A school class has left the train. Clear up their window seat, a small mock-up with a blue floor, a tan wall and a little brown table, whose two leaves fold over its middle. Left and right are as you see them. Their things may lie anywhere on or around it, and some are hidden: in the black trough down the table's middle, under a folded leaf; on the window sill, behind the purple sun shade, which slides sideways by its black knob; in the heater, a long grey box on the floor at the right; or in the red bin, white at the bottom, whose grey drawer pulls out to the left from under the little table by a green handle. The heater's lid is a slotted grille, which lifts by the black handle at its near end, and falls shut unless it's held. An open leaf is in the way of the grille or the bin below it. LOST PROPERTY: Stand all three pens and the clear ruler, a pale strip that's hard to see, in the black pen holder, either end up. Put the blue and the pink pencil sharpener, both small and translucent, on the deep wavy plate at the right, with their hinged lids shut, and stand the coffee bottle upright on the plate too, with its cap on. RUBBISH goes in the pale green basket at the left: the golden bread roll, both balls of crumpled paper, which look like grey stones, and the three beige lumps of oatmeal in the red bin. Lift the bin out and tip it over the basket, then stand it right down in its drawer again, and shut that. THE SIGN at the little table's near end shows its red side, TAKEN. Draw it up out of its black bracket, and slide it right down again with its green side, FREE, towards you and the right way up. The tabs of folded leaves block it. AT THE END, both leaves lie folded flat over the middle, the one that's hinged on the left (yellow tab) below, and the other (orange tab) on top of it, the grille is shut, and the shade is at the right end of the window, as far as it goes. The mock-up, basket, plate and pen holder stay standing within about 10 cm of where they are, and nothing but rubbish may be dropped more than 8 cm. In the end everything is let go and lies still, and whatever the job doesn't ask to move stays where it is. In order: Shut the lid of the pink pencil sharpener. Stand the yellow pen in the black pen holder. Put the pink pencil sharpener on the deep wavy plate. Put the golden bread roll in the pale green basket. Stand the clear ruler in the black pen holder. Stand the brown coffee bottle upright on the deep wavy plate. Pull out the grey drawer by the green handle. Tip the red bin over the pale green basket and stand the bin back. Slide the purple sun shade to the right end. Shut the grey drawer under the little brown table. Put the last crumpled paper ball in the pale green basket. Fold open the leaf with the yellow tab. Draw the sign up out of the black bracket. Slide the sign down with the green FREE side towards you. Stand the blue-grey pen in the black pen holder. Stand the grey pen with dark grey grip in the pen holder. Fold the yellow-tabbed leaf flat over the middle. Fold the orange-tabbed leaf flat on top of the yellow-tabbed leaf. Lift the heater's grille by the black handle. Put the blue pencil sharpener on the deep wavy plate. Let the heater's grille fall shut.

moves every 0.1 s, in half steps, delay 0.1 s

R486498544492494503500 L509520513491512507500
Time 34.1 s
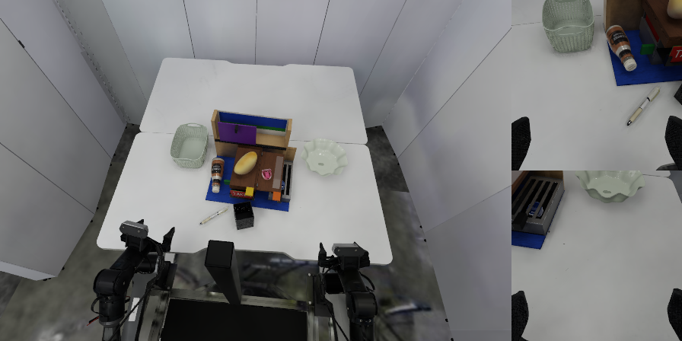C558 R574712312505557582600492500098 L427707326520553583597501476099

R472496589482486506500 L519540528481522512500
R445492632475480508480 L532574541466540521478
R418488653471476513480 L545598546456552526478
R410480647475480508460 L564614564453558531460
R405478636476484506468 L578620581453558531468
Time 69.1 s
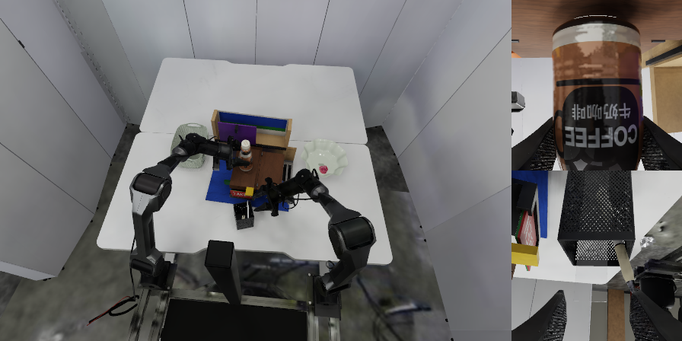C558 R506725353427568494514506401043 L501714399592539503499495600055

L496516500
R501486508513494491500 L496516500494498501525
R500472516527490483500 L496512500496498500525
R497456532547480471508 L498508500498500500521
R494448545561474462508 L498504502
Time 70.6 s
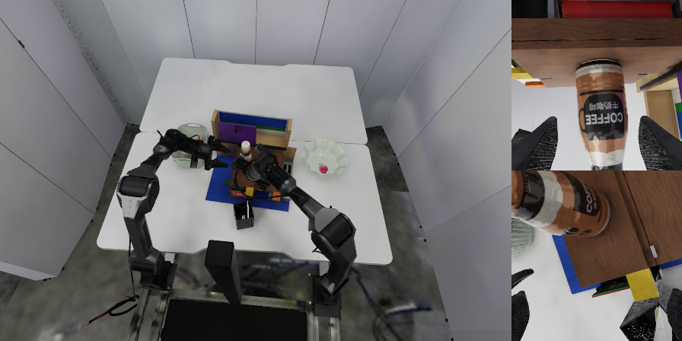C558 R499709377479588543583539460097 L479718397582557500505493600051

R485486556544468431500 L472620479500508578485
R487486552538472436500 L482614482499506572500
R492490539527478451500 L489586489499502552500
R497494528521484464500 L493560495500500538500
R498498516512490479500 L496528502502498520500
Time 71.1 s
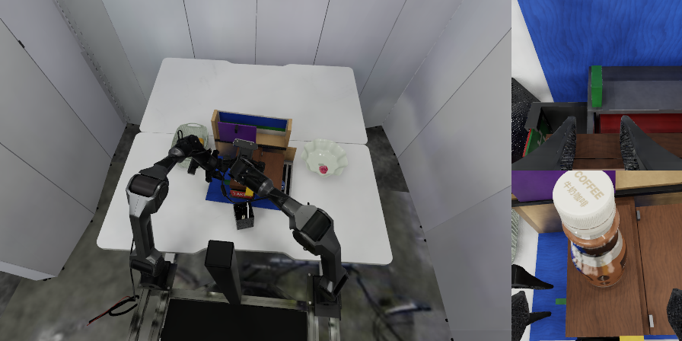C558 R496706387502578563599509485097 L474740391548587493514500599030

R499500508507494487500 L498512504503498512500
R498500504503496494500 L501502508505500506500
L503500506
R498502502 L505498506
R498502502 L505498508
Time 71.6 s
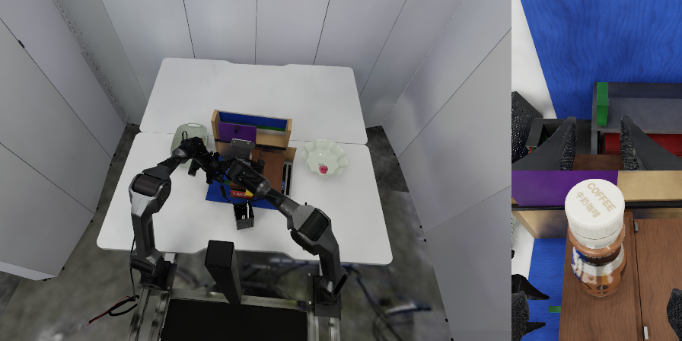C558 R496706388505576565599504488097 L473743390543590492514502599030

R498502502 L503498506
R496502502 L503498506
L500498504
hold
hold
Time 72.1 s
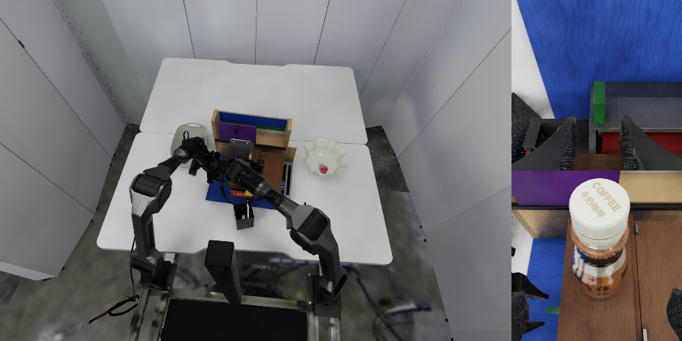C558 R496706388505575566599503489097 L474743391542591493514500599030

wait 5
R503514510510500497500 L504508500
R504528522520502496500 L508518499
R506544538528502495500 L516534498
R505550548532502497500 L522546496
R503546550524500498500 L521548492
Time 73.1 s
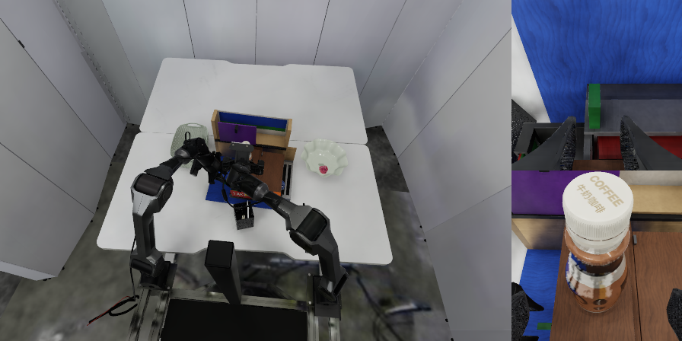C558 R497710392508568573599500489097 L475745392542591495514499599030

R502544546514500501500 L519546490
R503530534506500501500 L515534490
R508522525 L511526491
R508514515 L507516489
R505508508 L503510490
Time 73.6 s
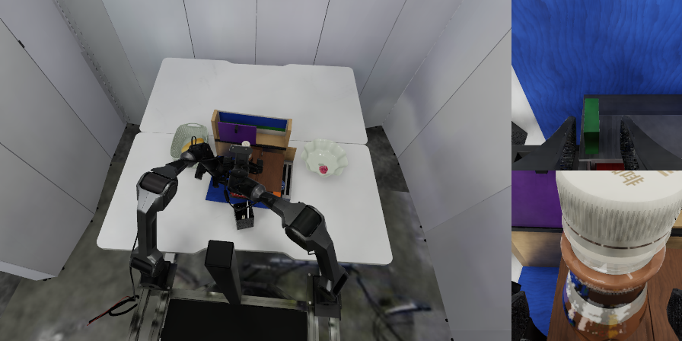C558 R496717399508561579600499490097 L478752392541591495514499599030

R504504504500502502460 L501508490498500498470
R504502504500502502460 L501506490498500498470
R504502504500502502460 L501506490498500498484
R504502504500502502460 L502504498500500498491
R504502504500502502460 L502504498500500498491
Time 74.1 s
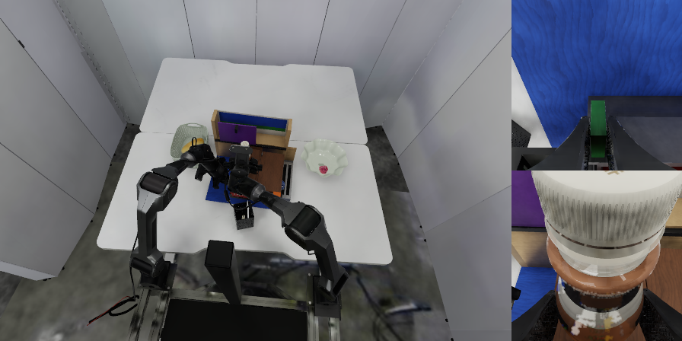C558 R497717399508561579600499490054 L478752391541591494514500599010

R504502502500500502460 L500504498500500498491
R502502502500500500460
R502502500500500500460
hold
hold
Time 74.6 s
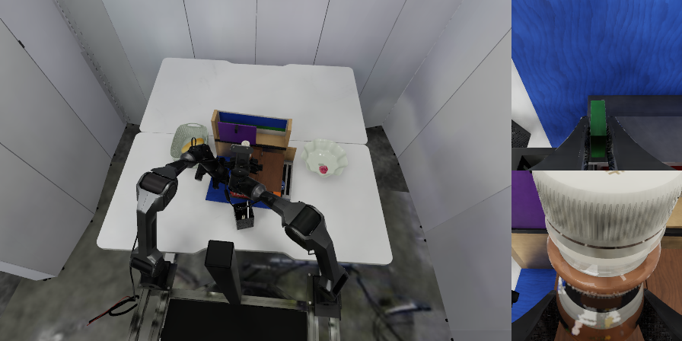C558 R497718400508561579599500490053 L478752391542591494514500599010

hold
hold
L480502502
L460502504
R500476498 L431504509
R502454498 L405504511
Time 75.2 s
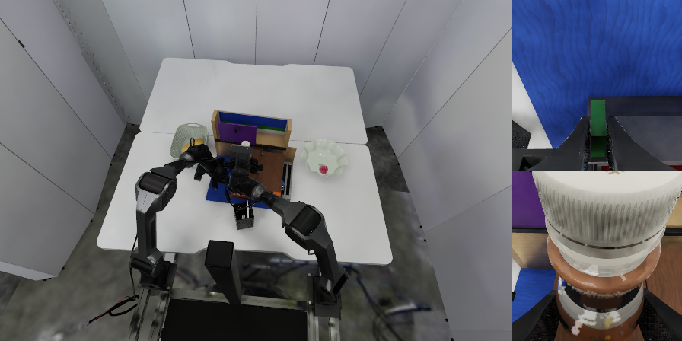C558 R497718400508561579599500490053 L476752391543590494514499599010

R502440498 L393504512
R504432498 L391504515
R504450496 L401502512
R504468496 L409502511498500504491
R502484496 L427502509
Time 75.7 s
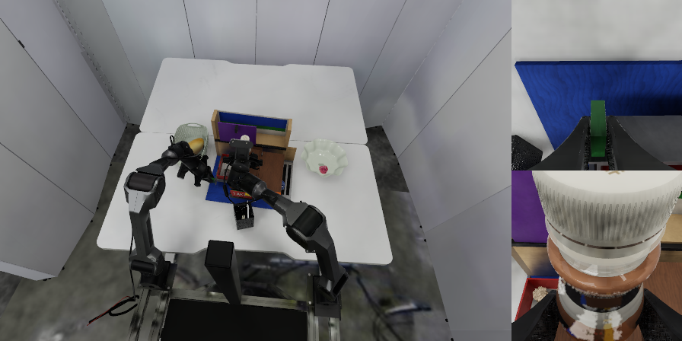C558 R497710400508560579600500491053 L459752393544590494514499599010

R502488496 L438502506
R500488498 L452502505
R500488498 L462502504
R500488498 L472502503
R502492498 L478502502
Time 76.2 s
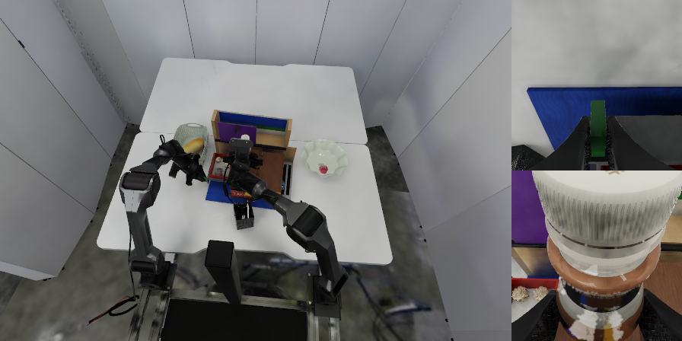C558 R497709400508561579600500490053 L451752395544590494514499599010

R500494498 L480502502498500504521
L480502502498500504521
L484500502498500504515
L494494501
L502490500
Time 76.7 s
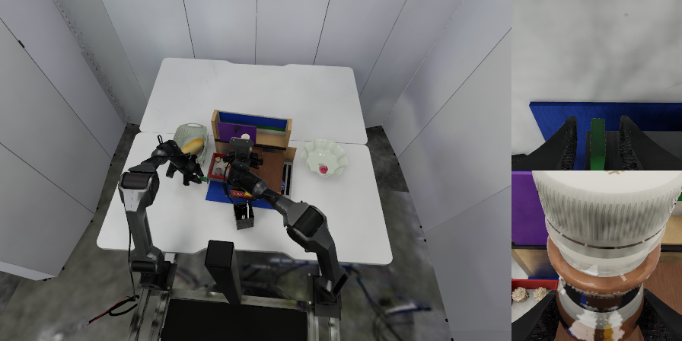C558 R497708400508561579599501490053 L447754395542591494513500599029

L506490501
L506492499
L506492499
L504494498
L504480500
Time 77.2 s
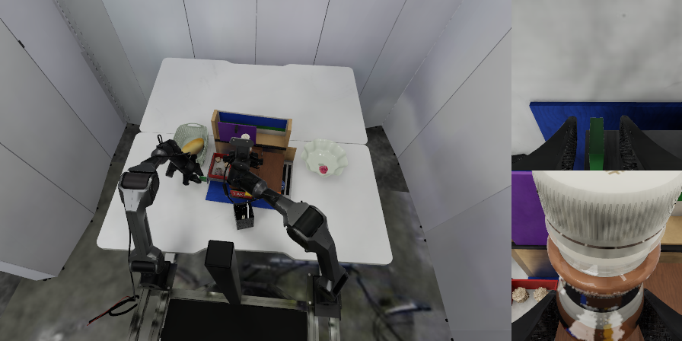C558 R497708400508561579599501490053 L447754395542591494514500599029

L502464500
L509436505504500504500
L517416508507498507500
L547412526513496513518
L572418537518496516518
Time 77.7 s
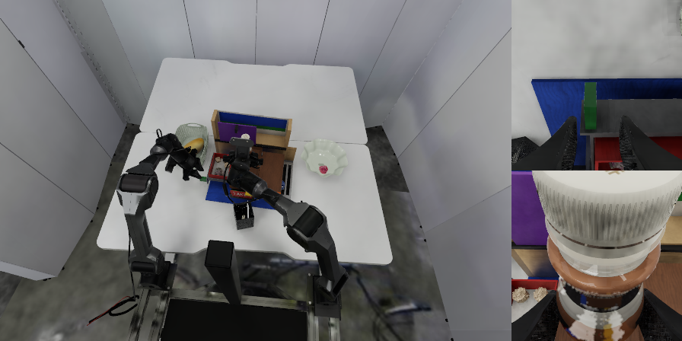C558 R497708400508561579599501490053 L450743397540592497514497599033

L587444546522496518512
L589466550524496516500
L568490542519496512500
L547506534515498509500
L522510524509498505500
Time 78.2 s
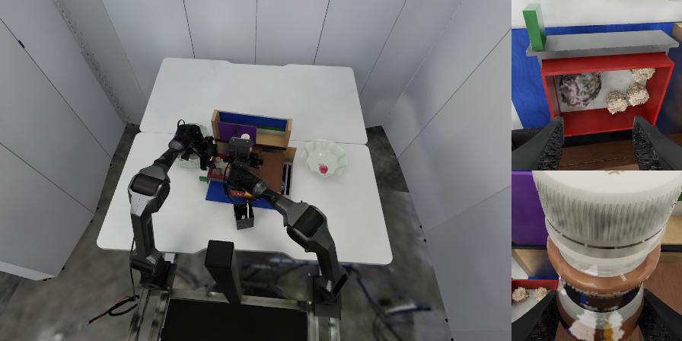C558 R497708400508561579599501490053 L466732404530595510514486598049

L510508515506498503500
L503506510
L501506508
L501506508
L501506508
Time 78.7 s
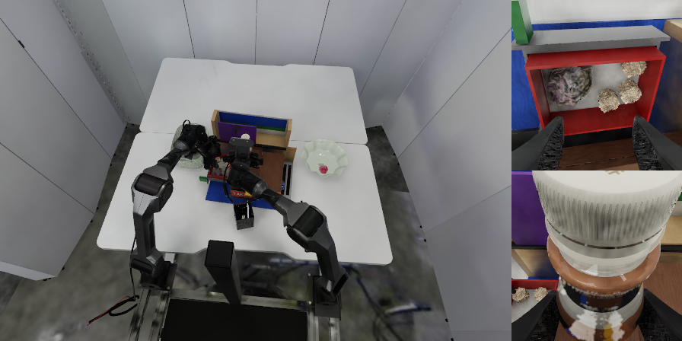C558 R497708400508561579599501490053 L468733406528595512514483598049

L501506506
L500506504
L500504502
hold
hold
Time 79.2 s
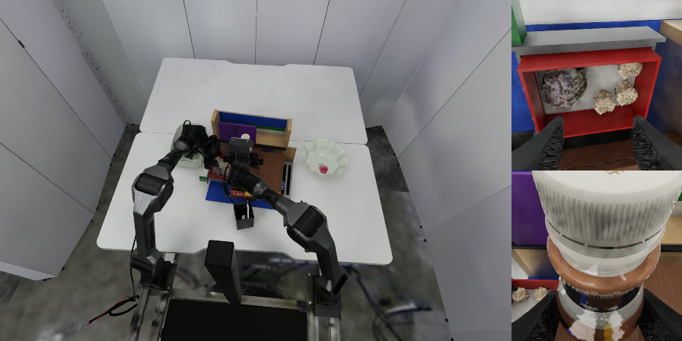C558 R497708400508561579599501490053 L468733407528595513514482597049

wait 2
R533504507498504498490 L498492502512512499500
R565506512496508496490 L498486504526524499500
R615512521495516494490 L495476507548542499500
R647518528493520493490 L493464511562554500500
R662522531495520490490 L489464515573558505490
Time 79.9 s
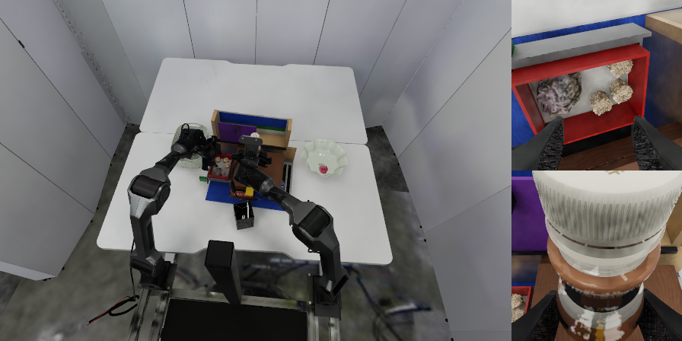C558 R509708401514562577599498483053 L467733407530592523527468591049

R664520532495520490490 L486468517577558509490
R662524532497518490490 L484474518578554517487
R662524532497518490490 L482476518577552523491
R659532539499516492490 L481480516574546535488
R655540543501516494490 L481482514573544543492
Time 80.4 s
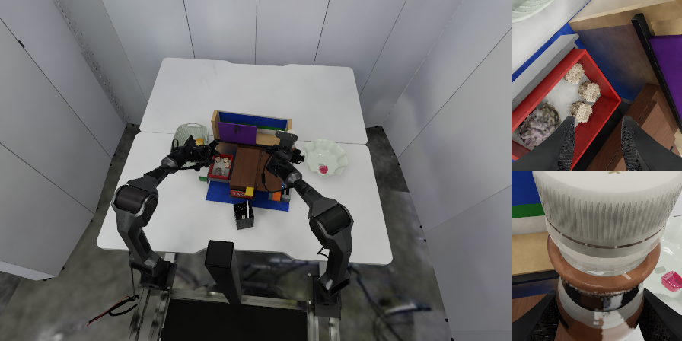C558 R544713408530564571594493467053 L466729409539577551562437547030

R648550554504516498490 L483490512570538554494
R641562563504516500490 L487496507566534562500
R629582570507516505490 L487502507561526568500
R620592575507516507490 L483506508559524575500
R597598571511512509490 L479512508554518575500
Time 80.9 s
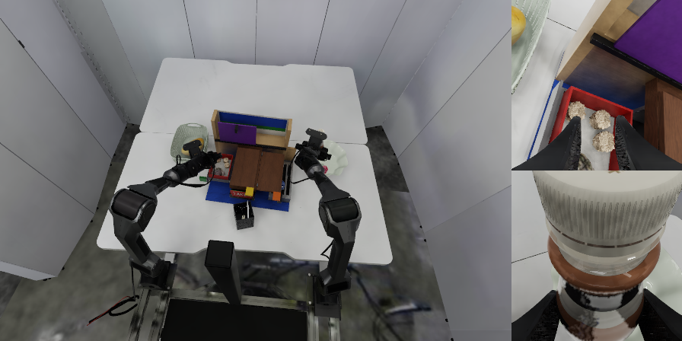C558 R574724419540563567588493454053 L463730411529562573590457501023

R579604565511510509490 L476520506545510572500
R546600544509504505490 L482518504531506555500
R525592530504502504490 L486514501522502540500
R508570515 L490508499512500521500
R499556508 L492506499505498510500
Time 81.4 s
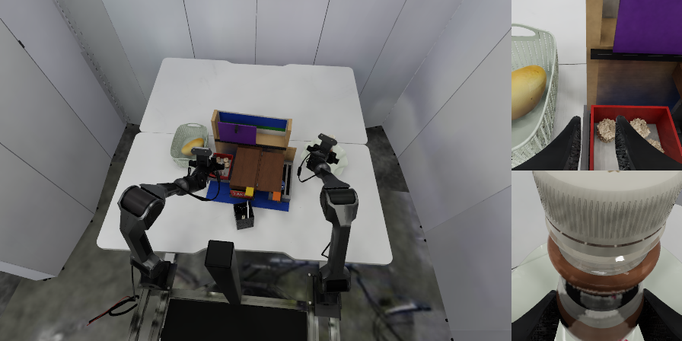C558 R588743428542561567585499447053 L461732412514549586599497485023

R496538504 L494504499
R498530500 L494504499
R498524498 L494504499
R498522496 L496502498
R498520496 L496504498
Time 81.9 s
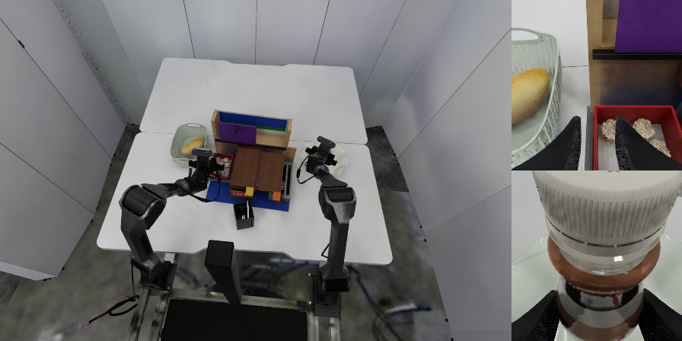C558 R588747430542560568585501448053 L461733412513548587599500486023

R498520496 L496502498
R496520496496498500527
R495520494496498500527
R498516496498498500522
R498512496
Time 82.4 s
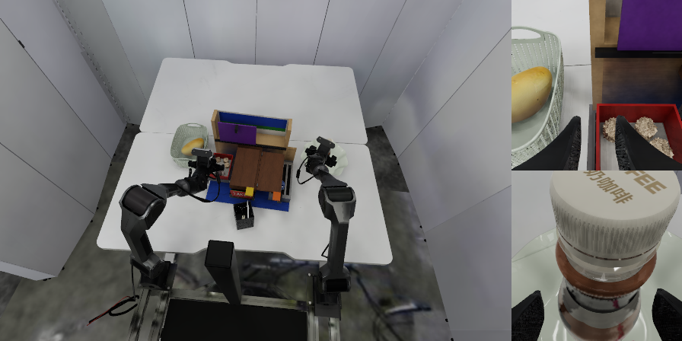C558 R588748429541560568585501448077 L460733412512548587599500486023

R500508498
hold
hold
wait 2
R493490489
R488480479
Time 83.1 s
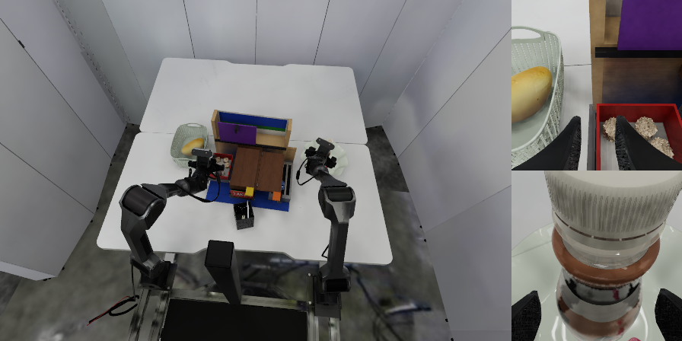C558 R588749429541561568586500448080 L460733412512548587599500486023

R478458462
R469436453
R469430451
R475438454
R484454463
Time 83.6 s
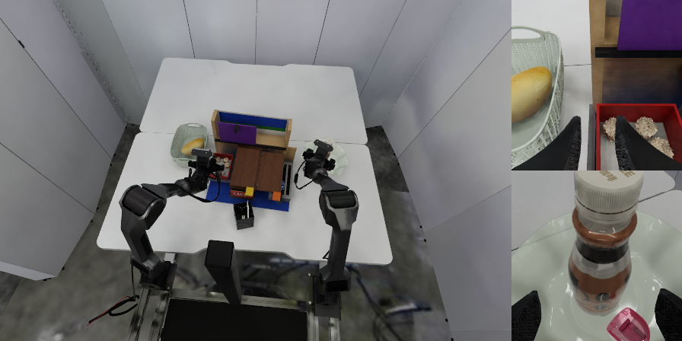C558 R583742421539561569586501450080 L460733412512548587599500486023

R491466473500504500500
R496478484
R501484490
R503488494
R504488496
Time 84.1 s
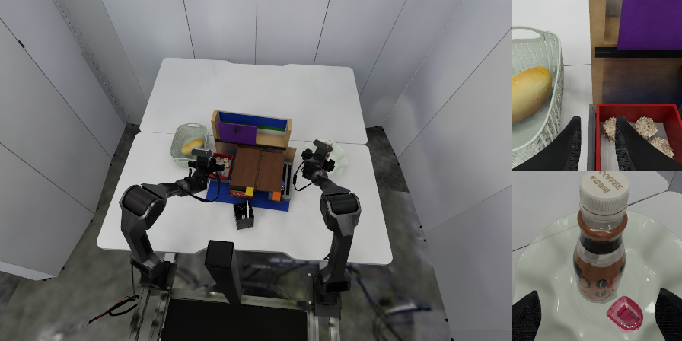C558 R581738418540561568586501449080 L460733412512548587599500486023

R504488496
R504488496
R502490498
R500494498
hold
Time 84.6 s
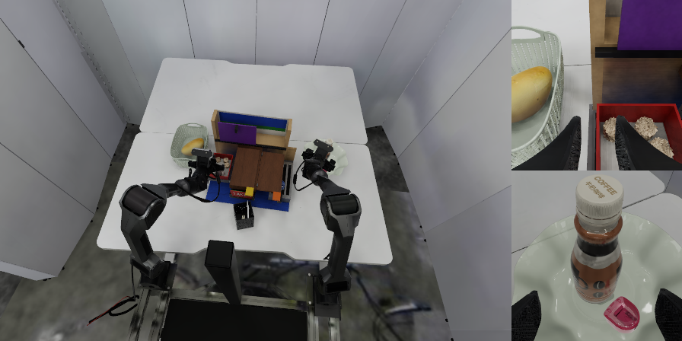C558 R581737417541561568586501448080 L460733412512548587599500486023

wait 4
L500512504
L503522510
L504538518
L504548524
L505542526
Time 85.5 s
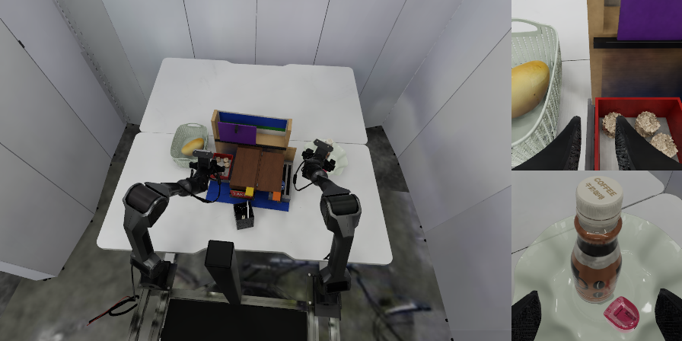C558 R581737417541561568585501448080 L461738412512550586599501486023

L503530526
L502516522
L502506520
L504500516
L503496512
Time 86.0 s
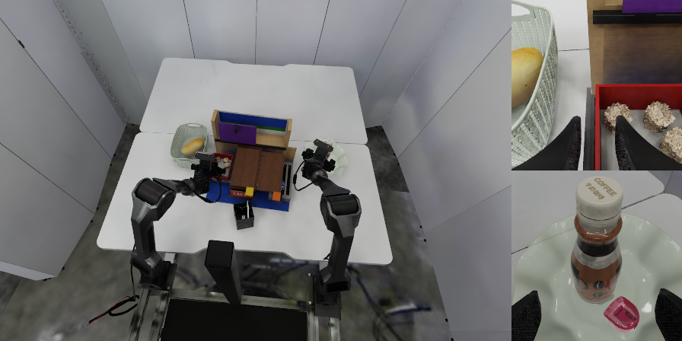C558 R581737417541561568585501448080 L461744415512550586599501486023

L501494510504500498477
L501494510504500498477
L501494510504500498491
L503494508
L501496506
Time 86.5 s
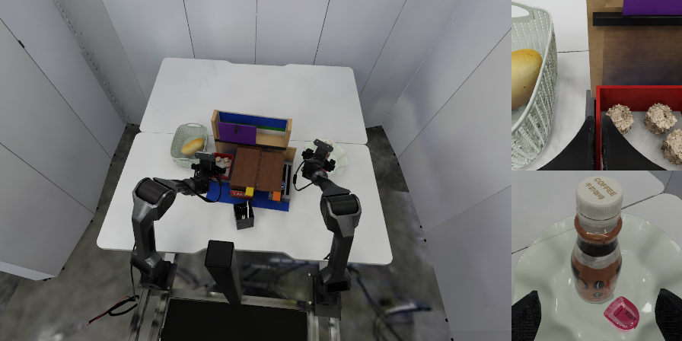C558 R581737417541561568585501448080 L461744415512550586599500486003

L501496506
L501486506
L501478506
L501464506
L500450504
L502446504
L500450504
L501462506
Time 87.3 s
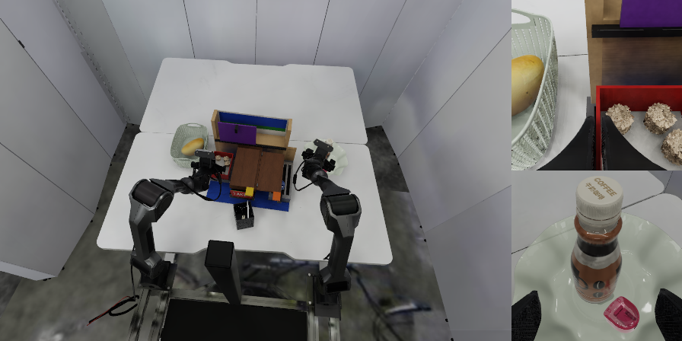C558 R581737417541561568585501448080 L461741416512550586599501485003

L498474504
L500484500
L500488498
L500488498
L500488498
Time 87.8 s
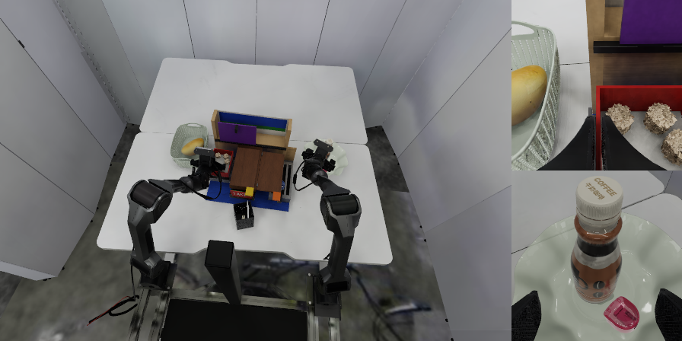C558 R581737417541561568585501448080 L461738416512549586599501486003

L500490498
L500494500
hold
hold
hold
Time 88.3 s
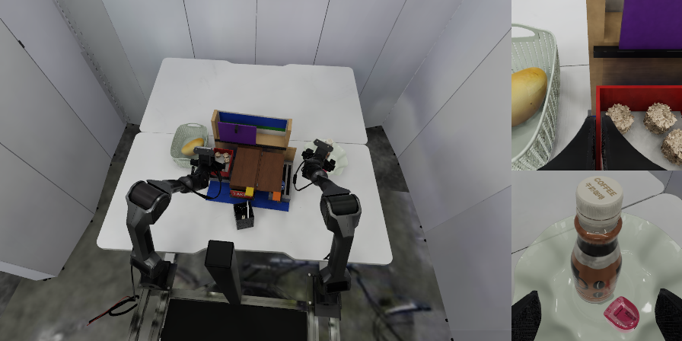C558 R581737417541561568585501448080 L461737416512549586599500486003

hold
L480478506503506506498
L461458510505514512498
L432434521510522523498
L412424527513528533498
L401432538514526539498
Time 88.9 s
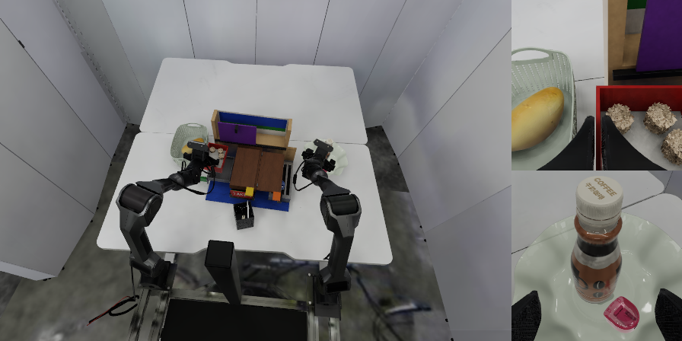C558 R581737417541561568585501448080 L453728419515546587598507479003

L398440550514524543498
L406452571516518541498
L416462589515514535498
L428478607517512529498
L439492616516512525498
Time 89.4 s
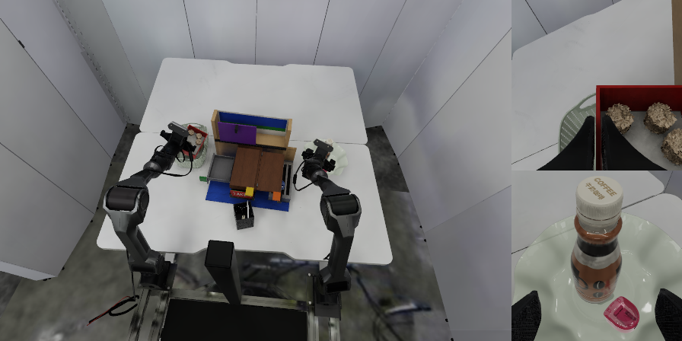C558 R581737417541561568585501448080 L432715434515539591588536470003

L455500613521518532498
L470500607528524537498
L499498572537532553498
L522496542543538566498
L541500504546540578498
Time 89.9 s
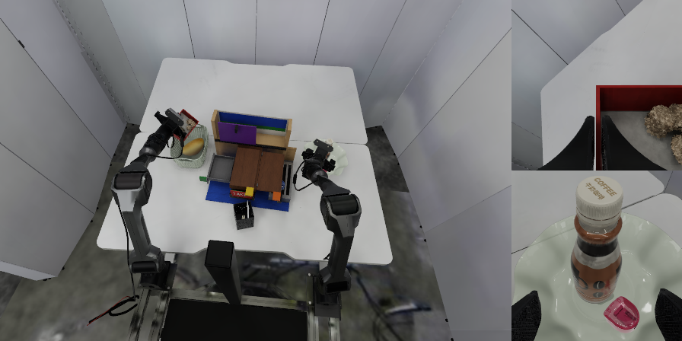C558 R581737417541561568585501448080 L423715454519527594570564467003

L551502483548540582498
L550510461548538582498
L547522449548538582498
L542524440548536584498
L536518436550538584498
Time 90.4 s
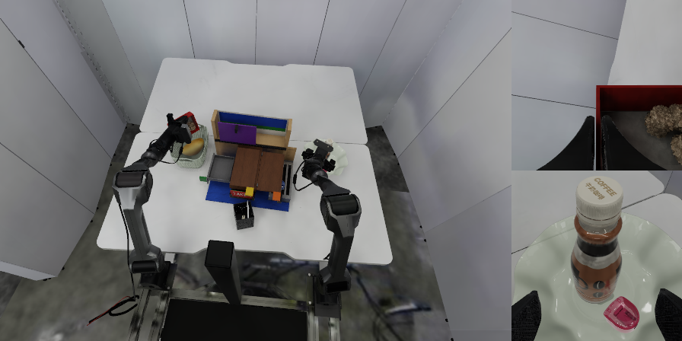C558 R581737417541561568585501448080 L432716450536512592513597482003

L532512433552538583498
L531508431552540583498
L530512433552542583498
L530520435552542583498
L525526443550542578498
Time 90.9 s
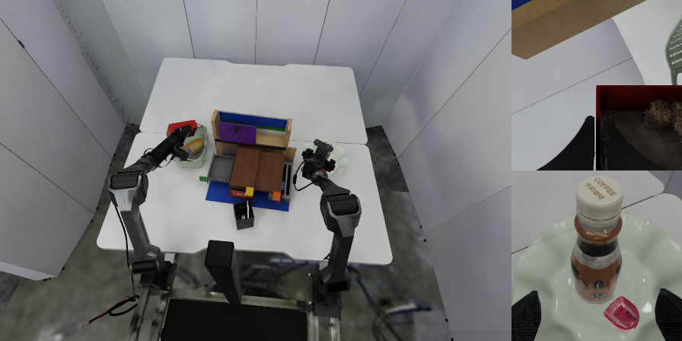C558 R581737417541561568585501448080 L437717438555508583456587521003

L521532450545540572498
L514528462533532553498
L511526473524524538498
L509518485512514519498
L505512491505508508498
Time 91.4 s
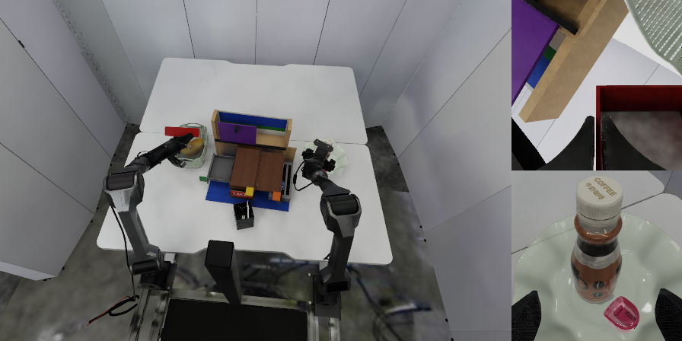C558 R581737417541561568585501448080 L439721430568513572435554553003

L504510496
L504510496
L504508498
L504510498
L507500505490494485498
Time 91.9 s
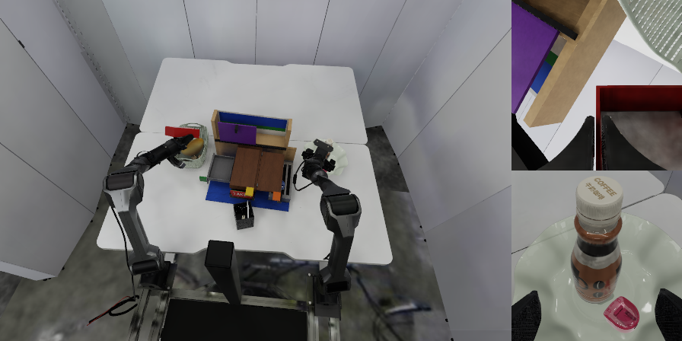C558 R581737417541561568585501448080 L440721430569513571435552554003

L507490513481484472498
L510476521467470449498
L516472525455462432498
L520468518448460421498
L519468508446460417498
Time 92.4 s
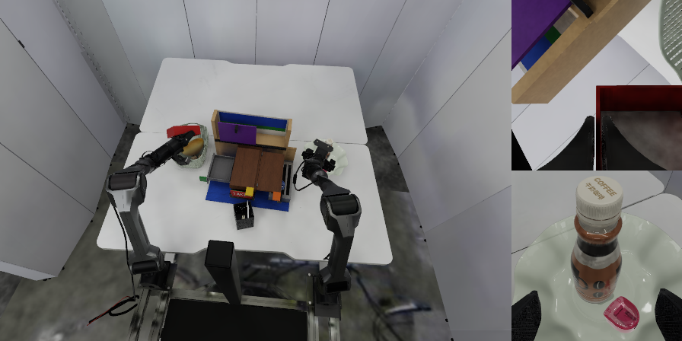C558 R581737417541561568585501448080 L441718433561508579445576535003

L519470492446460417498
L520472480444460417498
L523476468442460417498
L524482461438460418498
L526494455438462418498
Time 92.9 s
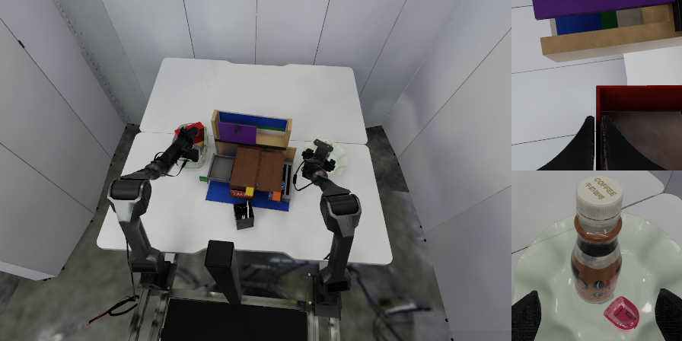C558 R581737417541561568585501448080 L446711431541511590491599492003

L526506453438464418498
L526526455438464418498
L528542459440464415498
L529560463442464415498
L529570465444462415498
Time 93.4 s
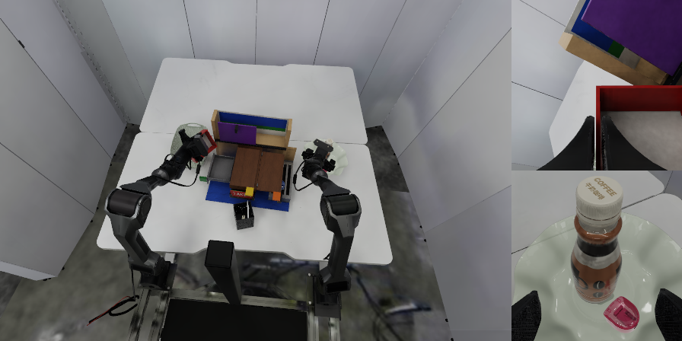C558 R581737417541561568585501448080 L451713424528529591548578460003

L529572465446460415498
L529576467446458417498
L529582469444456417498
L529584469444454419498
L529578469448456425498
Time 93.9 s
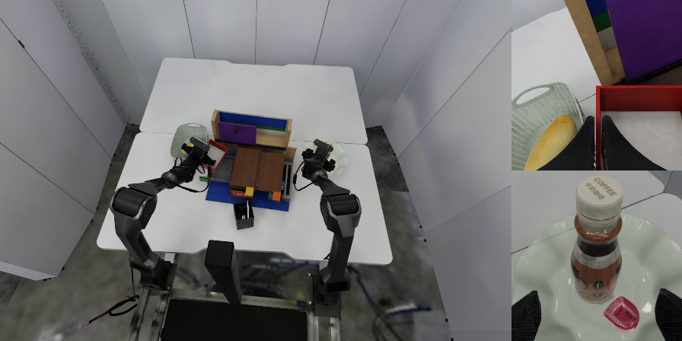C558 R581737417541561568585501448080 L456725419523546586590524464003

L529570471455458432498
L524550480467468449498
L521536484476478462498
L515520490486488479498
L513510493493494489498
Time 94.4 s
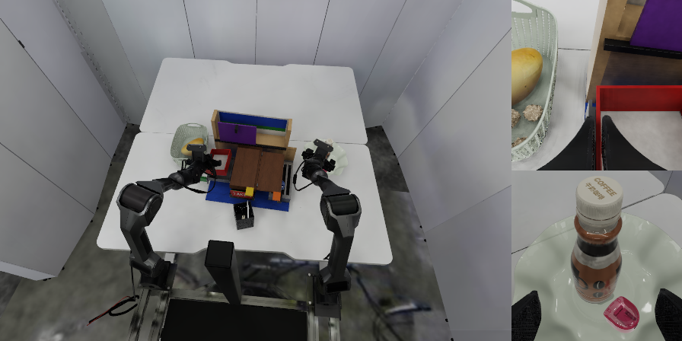C558 R581737417541561568585501448080 L459736415521557579598483487003

L511506493495500494498
L511504493
L510504495
L510506495
L510504495
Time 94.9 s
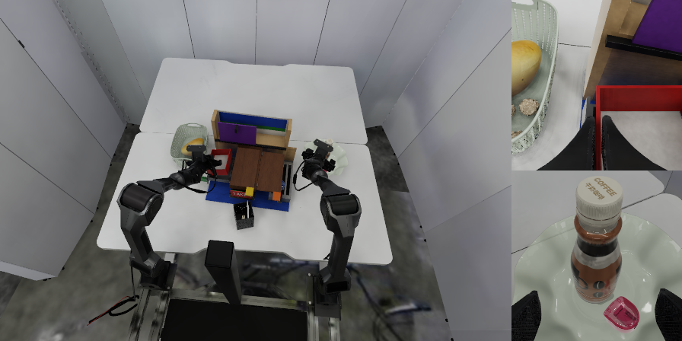C558 R581737417541561568585501448080 L459737415521558579597479490003

L508502495
L504502498
hold
hold
hold
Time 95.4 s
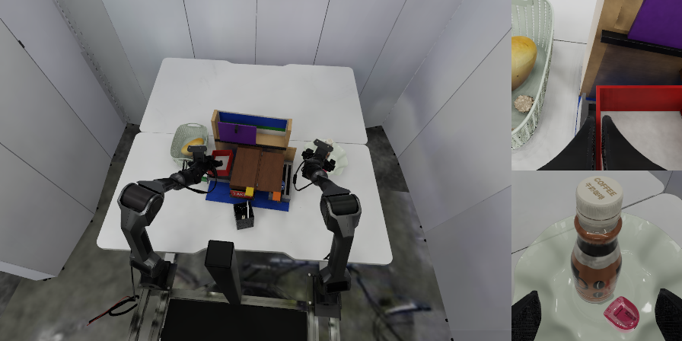C558 R581737417541561568585501448080 L460737414522559578597478489003

L500504500
L500510500
L500518500
L498522500498500500498
L498522500
L496522498
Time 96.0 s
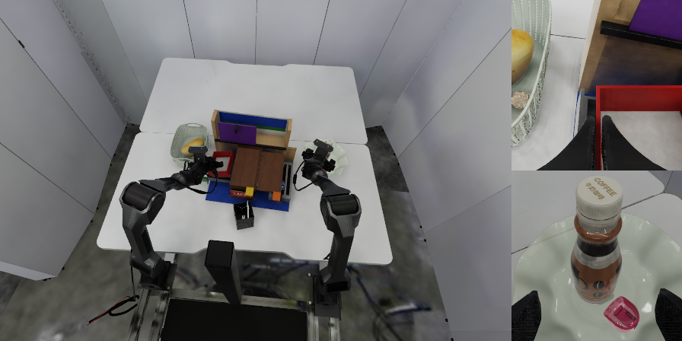C558 R581737417541561568585501448080 L461740414523560577597478489003

L494516501
L492512499
L492508499
L492506497
L492506501
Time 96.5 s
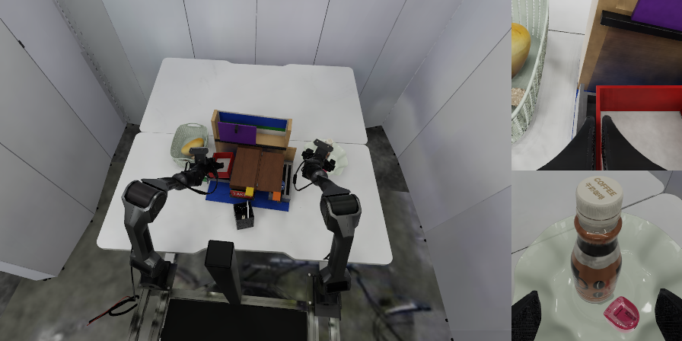C558 R581737417541561568585501448080 L461742414523560577597478488003

L492506505
L493504511
L493502515
L494500517
L493502513504498500498
